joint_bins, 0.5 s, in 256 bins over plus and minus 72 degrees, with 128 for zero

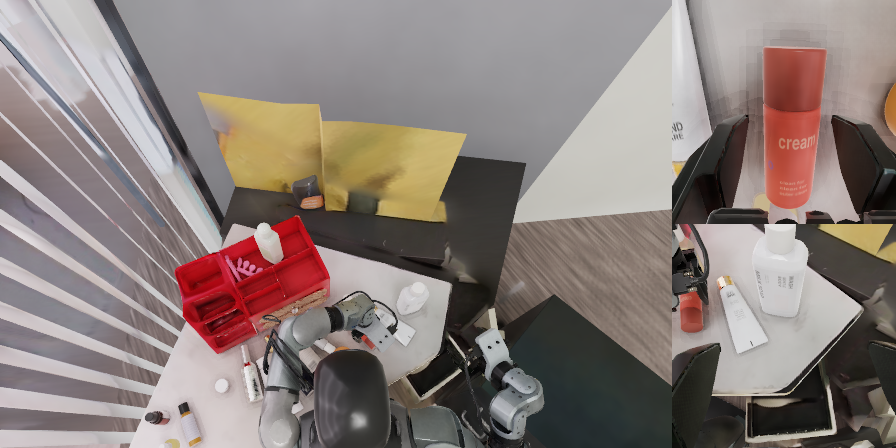R joints 10 -38 -67 -50 16 73 84, 176 -270 204, 73 35 -59, 43 -90 -1, 82. L joints -105 10 -114 27 -35 10 -54, 244 -59 29, -14 -10 -98, -62 78 0, 48. Camera 2 37 1120, 47 -3 -88, -6 -100 0

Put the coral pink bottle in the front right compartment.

128 128 128 128 128 128 128 255 130 126 127 130 128 129 129 19
